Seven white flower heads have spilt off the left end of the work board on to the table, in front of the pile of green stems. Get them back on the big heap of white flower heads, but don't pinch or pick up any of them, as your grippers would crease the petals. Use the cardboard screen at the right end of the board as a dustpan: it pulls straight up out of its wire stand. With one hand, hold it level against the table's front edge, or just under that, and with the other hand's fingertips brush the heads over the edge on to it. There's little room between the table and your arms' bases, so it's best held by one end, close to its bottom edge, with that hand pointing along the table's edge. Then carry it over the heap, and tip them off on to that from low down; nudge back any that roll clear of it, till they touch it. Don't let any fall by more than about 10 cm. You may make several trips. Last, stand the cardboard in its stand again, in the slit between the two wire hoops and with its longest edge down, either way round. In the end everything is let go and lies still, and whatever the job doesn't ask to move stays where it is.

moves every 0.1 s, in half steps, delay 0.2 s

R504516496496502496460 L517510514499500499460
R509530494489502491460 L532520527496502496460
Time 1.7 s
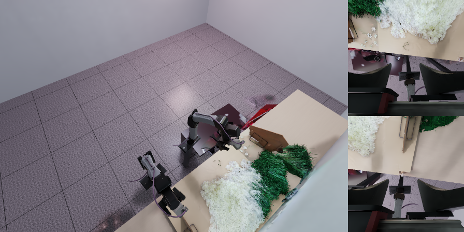C556 R502787281531590468428499430087 L600784375534586463428499430087

R510540496486504488475 L549526542494504494460
R507536499483506486500 L549522547492510491466
R508532500483506486500 L543514544489514489474
R510536502485506484500 L542514540487516487491
R511542500485508484500 L543514539487518487500
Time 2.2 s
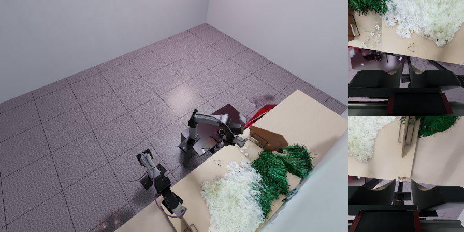C556 R504795279536585460428498431045 L610791383536586464431498427019

R513544499485508484500 L545514540487518487500
R513544499483508486500 L548516540487518487500
R511544497482508484500 L550524537487518487500
R511544497482508484500 L553530535489518489500
R511546497485508484500 L556534535489518491500
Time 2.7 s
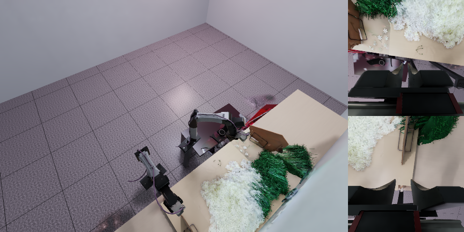C556 R507806277543575449425497434045 L621796394540582458430498429014

R511548497485508484500 L557532536489516491500
R510548496485508484500 L557530536489516491500
R510546496485508484500 L557528536489516489500
R511546495483508483500 L559528538487516487500
R513546496485508484500 L559524538487514487500
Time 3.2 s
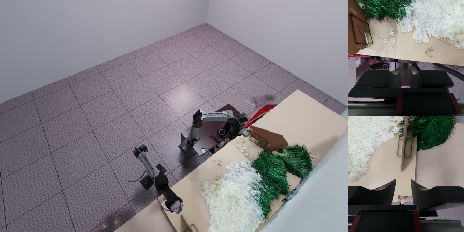C556 R510817275549562438423497436045 L633805404541578453427497432014

R510548496485510484500 L560524536487514487500
R511548495483510486500 L565520538489514486500
R509548494485510484500 L569512539489514483500
R507546496487508487500 L572502539489514480500
R504546496492508491500 L566498533490512479500
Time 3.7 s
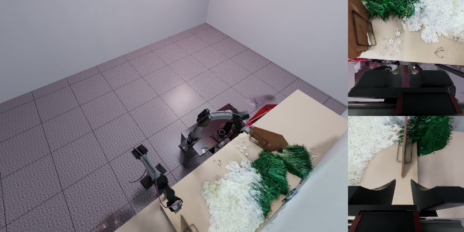C556 R513827273553546429420497440045 L644815414540575447425494434014

R504542499493506493500 L560494528490512479500
R504532499493506493500 L551490521492510480500
R503524500497506494500 L542484515493510482500
R503520500497506494500 L537484512493508484500
R504516499497504494500 L535482510495508486500
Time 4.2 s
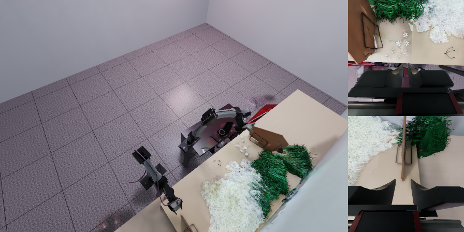C556 R515835272553536423419498442045 L653821422541571443423494437014

R504516499497504494500 L531484512495506486500
R503514500 L527486510495506489500
R504512499497502494500 L525484509495506489500
R506512500497502494500 L528484509495506489500
R504514501499502496500 L525486509495504489500
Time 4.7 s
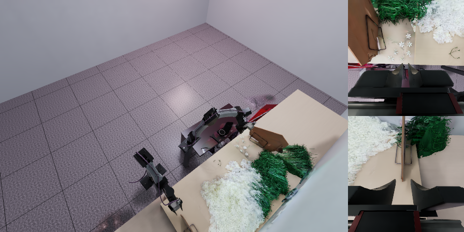C556 R515838271553532422418498443045 L657822424543569441422496438014

R503510503 L520484506496504490500
R501504501 L517482503496504490500
L517478500496504490500
L514478500496504490500
R504498501 L514480500496504490500
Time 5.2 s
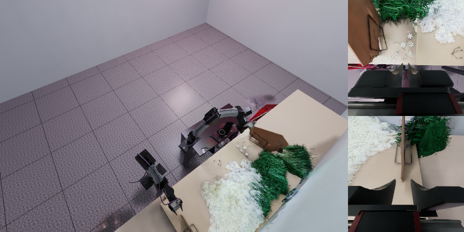C556 R515841271553531421417498444045 L659823426543568441421496438014

R504498501 L514480500496504490500
L511484500497504491500
L506490500497502494500
L503496500
hold
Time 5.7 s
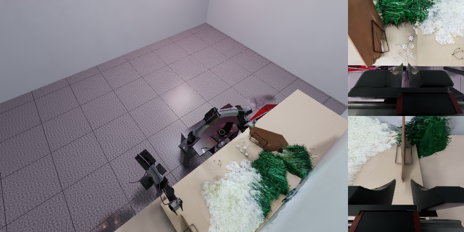C556 R516840271553530421417499444045 L660821426544566439420498440014

hold
hold
R507512490496500499500
R516526479493500496500
R519548473493500498500
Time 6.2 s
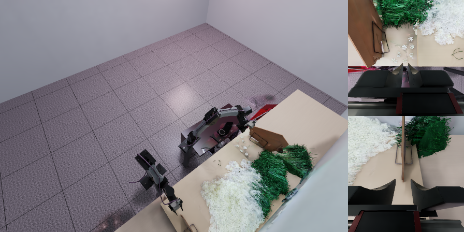C556 R516840271553529420417500444045 L660820425545565438420498440014

R516554473496500501500
R509544480
R510528479497500503500
R515510472493500498500
R517510469493500498500
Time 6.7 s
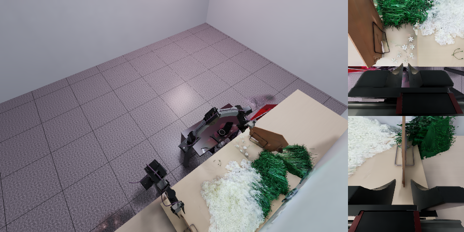C556 R520848267554524419417501444045 L661820426545565438420498440014

R515504472494500500500
R515500475494500500500
R515496472493500498500
R515496472492500500500
R513498473493500501500
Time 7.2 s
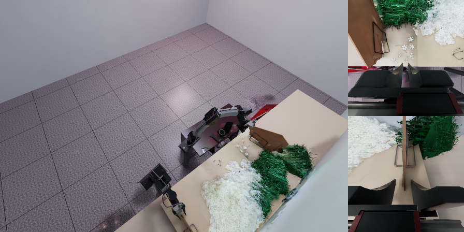C556 R522851264554522419417501444045 L661820426545565438420498440014

R512498472494500500500
R509494475
R506492480
R503490483
R503490483
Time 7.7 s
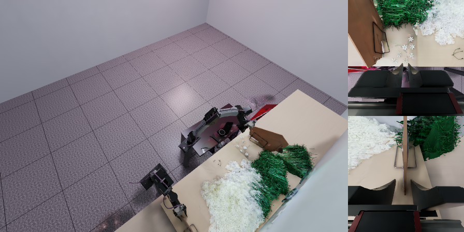C556 R524853262554521419417501444045 L661820426545565438420498440014

R503490483
R503490483
R502492487
R503496494
hold
hold
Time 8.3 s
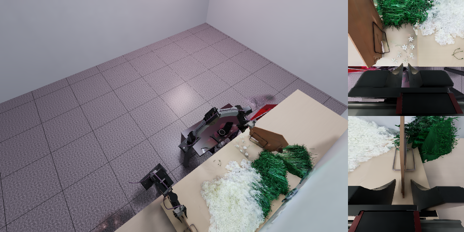C556 R524852260553520418416500446045 L661820426545565438420498440014

hold
hold
hold
hold
R500502500500500500460
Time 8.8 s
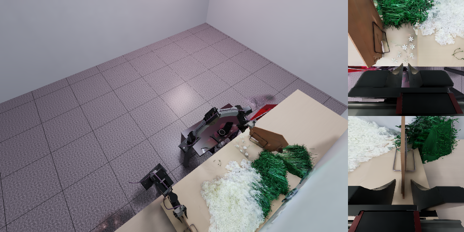C556 R525851260554519418417499445045 L661820426545565439420498440014

R500502500500500500460
R500500500500500500475
hold
hold
hold
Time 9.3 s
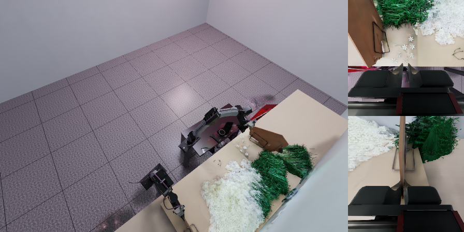C556 R525852260554520418417499445004 L661820426545565439420498440014

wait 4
R500480497
R503460494
R504432493
R506412492
R507386490492500494496
R507372490490500493496
R506376492489500491496
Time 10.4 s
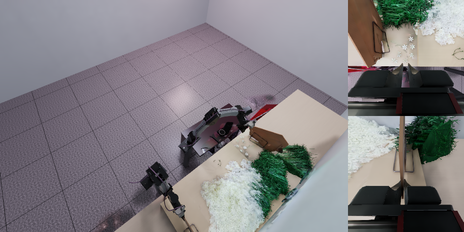C556 R524846260553525419417499445004 L661820426545565439420498440014

R506388492489500491496
R503430494494500494496
R501460496496500496496
R500478497
R500484497
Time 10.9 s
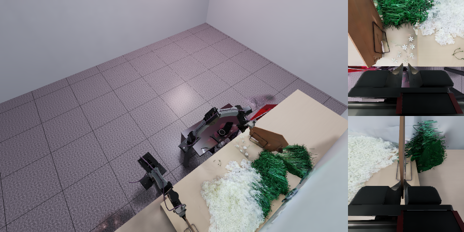C556 R525828259554521419417499444005 L661820426545565439420498440014

R500484497
R500484497
R500482497
R500486497
R500492497
hold
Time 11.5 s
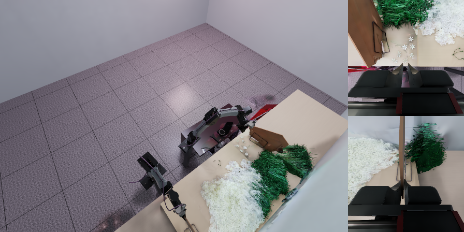C556 R525826259554520419417499444005 L661820426545565439420498440014

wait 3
R504474507492498497496
R508448514486498494496
R523444539477490503496
R537458559472482511496
R530484551479486515496
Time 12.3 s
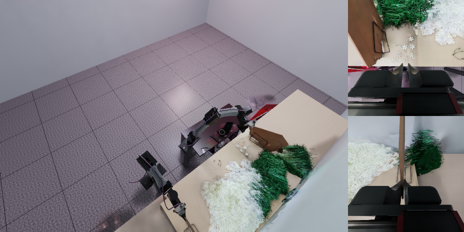C556 R526821260556515418417499444005 L661820426545565439420498440014

R525504554478486521496
R523518564478486527496
R518522555481488524496
R518520558477486525496
R522518563476486527496
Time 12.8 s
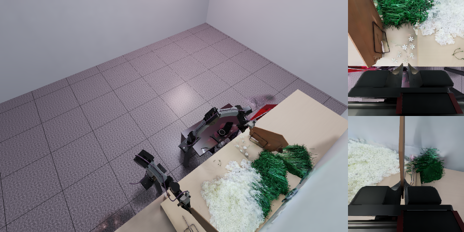C556 R535814271567506426427484434005 L661820426545565439420498440014

R518522555481488524496
R518520555477488525496
R520520561474486525496
R516520554478488524496
R518524555476486524496
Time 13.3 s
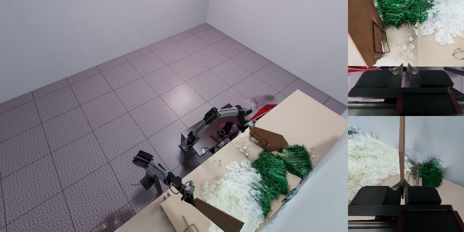C556 R542812282575503434438466429005 L661820426545565439420498440014

R523526561473486524496
R518530553477488522496
R520542553477486525496
R525544560473484524496
R520544553477486522496
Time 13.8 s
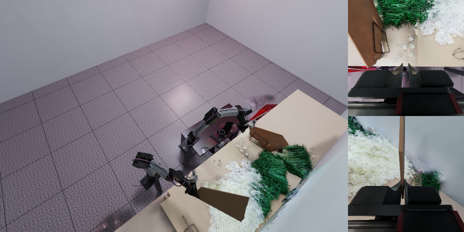C556 R549810294583499444451449429005 L661820426545565439420498440014

R523552555474484522496
R527550560470482521496
R520552553476486521496
R523556555473484521496
R527550563469480517496
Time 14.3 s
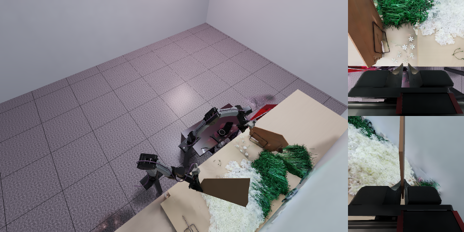C556 R557811305589495456463435433005 L661820426545565439420498440014

R522552554474482519496
R525554557471480519496
R532544567469476514496
R529544561474476514496
R534540567470474515496
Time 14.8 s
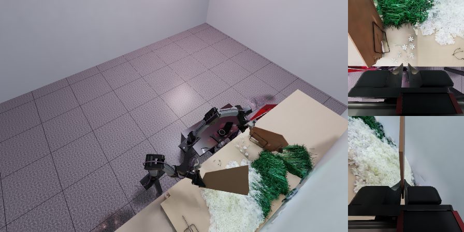C556 R563815314594492466473423442005 L661820426545565439420498440014

R543526573467472509496
R537524567474476508496
R536532568472474511496
R540528573469472508496
R533528566473476507496
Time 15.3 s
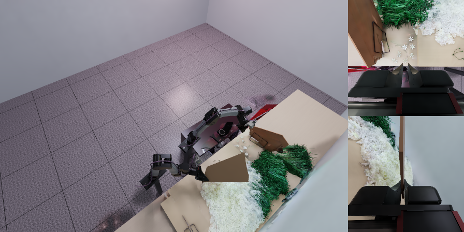C556 R570820325598494482486413453005 L661820426545565439420498440014

R536530571472472508496
R539530577469470508496
R532528567473474507496
R531534573472474508496
R537538578470472509496
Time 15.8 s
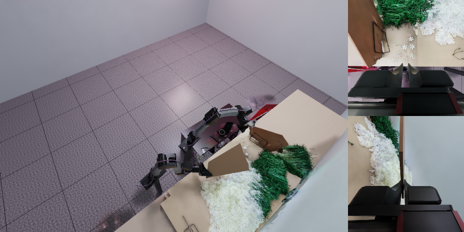C556 R579822336600494497493406467005 L661820426545565439420498440014

R534536573473474510496
R531538578474474508496
R534538584476474507496
R537540590477474508496
R538542591480474508496
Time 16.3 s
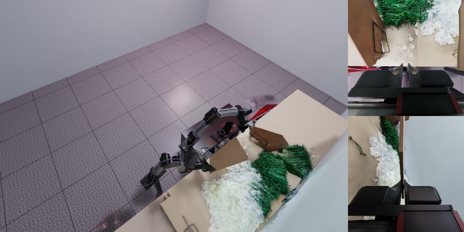C556 R586824347599496512499402482005 L661820426545565439420498440014

R538538591483476505496
R536538588484478504496
R531540590487480504496
R533542591490480504496
R529542584491482506496
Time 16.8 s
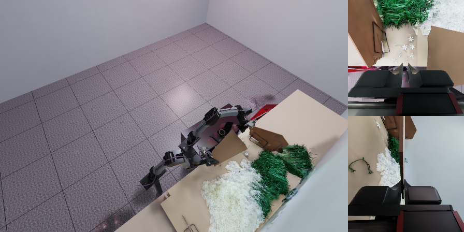C556 R596827363597499526501400493005 L661820426545565439420498440014

R529542584494482506496
R531542587494484506496
R527542582496484504496
R527542585496484504496
R528546587494484506496
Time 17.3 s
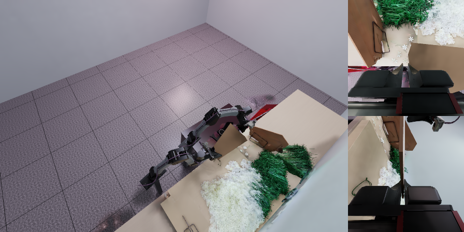C556 R605828378594498535500400496005 L661820426545565439420498440014

R526544581494484506496
R526544584496484504496
R527546588496484504496
R524546582496484504496
R523548587494484506496
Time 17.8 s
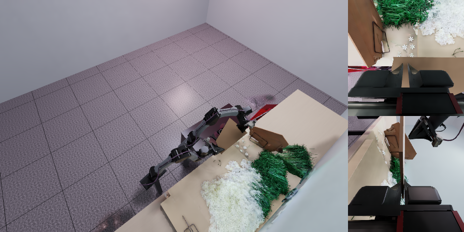C556 R613830391590498543499400497005 L661820426545565439420498440014

R527548588494482506496
R524548582496484504496
R519558585496484504496 L510514493501498501500
R514572589496486504496 L523528489503498503500
R509574581494488506496 L523536486503496506500
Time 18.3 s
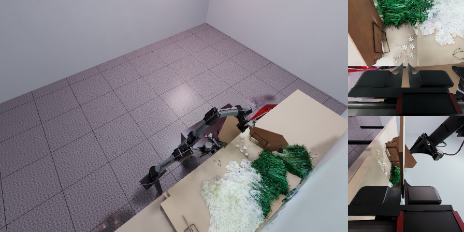C556 R621831405587497550498400498005 L661820426545565439420499440014

R499588574494490506496 L530556476504496510500
R495594566496494507496 L539564468505494511500
R492592558496496507496 L536564468505494511500
R488602548496498507496 L537568469504492513500
R488606539496500507496 L543564472507490510500
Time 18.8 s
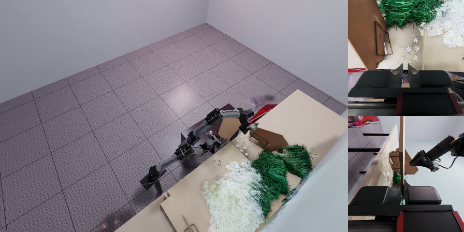C556 R625839418583496555497400498004 L668828424547567442422500438014

R488602528496502507496 L541556474506490509500
R487600518497502506496 L547554474507490507500
R487596515 L553550474507490504500
R486590514 L553542477507490504500
R483598514497502506496 L550550474508490506500
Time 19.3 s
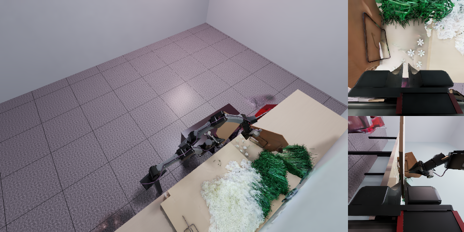C556 R624853424582498557498400499004 L676842419545571446425498434014

R481604515497502506496 L553554474507490504500
R483594514 L546546478507492502500
R483600508497504506496 L531550483506494503500
R486600505499506504496 L523546489504496501500
R487584504497506503496 L519530490
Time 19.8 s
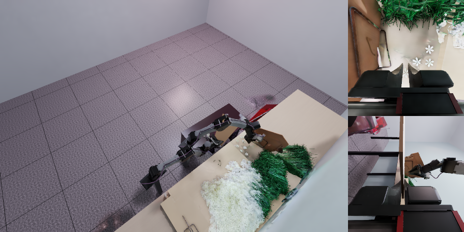C556 R624865425583498556499400499004 L684855415544575451428497431014

R493570493497510506496 L513514490
R502552484497516506496 L513498490
R502538487499514504496 L511492489
R503540480499516504496 L511494489
R500550477496516507496 L509496492
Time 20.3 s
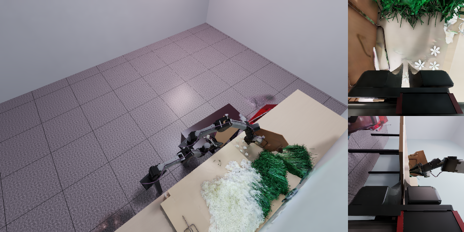C556 R626872424585497553498400499004 L686860415544576452429497430014

R502556476494516508496 L506498494
R497556480494514508496
R496550482496512507496
R497550480497514508496
R502550476497516508496
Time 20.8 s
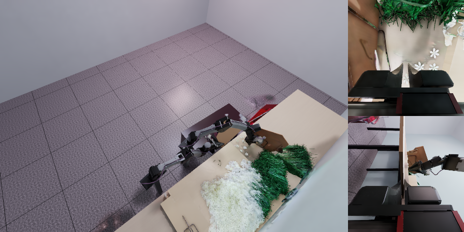C556 R627871422588497548497400499004 L687859414545576452429498430014

R503550472497516508496
R503550469497516506496
R500550469497514506496
R500550469496514507496
R499550467497514508496
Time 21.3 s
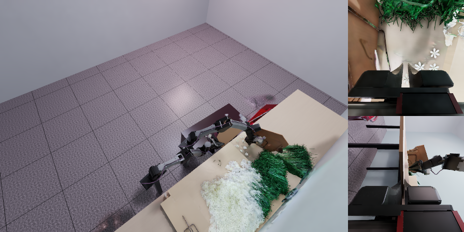C556 R628871422589497545497400499004 L687859414545576453429498430014

R498550469497514508496
R498550469497512508496
R498550469497512508496
R499550470497512508496
R499548470497512508496
R500540475498510507496
R500516492
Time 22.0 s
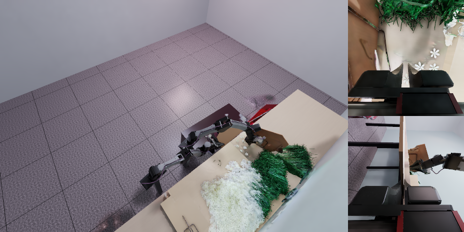C556 R628874421591498542498400500004 L687859414545576453429498430014

R497488520501492499496
R494478534503488497496
R495478532503488497496
R495478527503490497496
R497478525503490497496
